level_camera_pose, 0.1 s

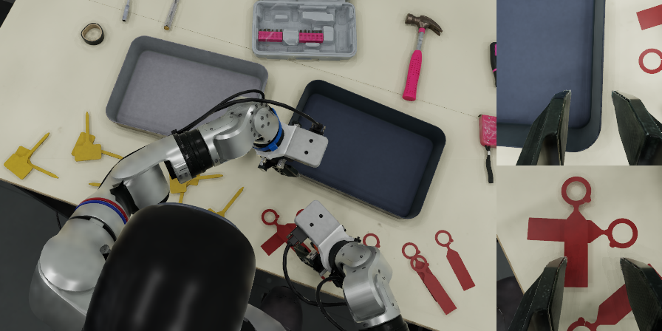R 98 889 159, -41 82 41, 73 2 68, 42. L 87 861 281, 51 85 -13, -39 9 -92, 33. Camera 925, 0 95 31, 100 0 0
R525722290459582541573502568042 L522715320551585487461509408033

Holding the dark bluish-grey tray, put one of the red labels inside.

R524722290459581542573502569041 L523714320552585487460511409033
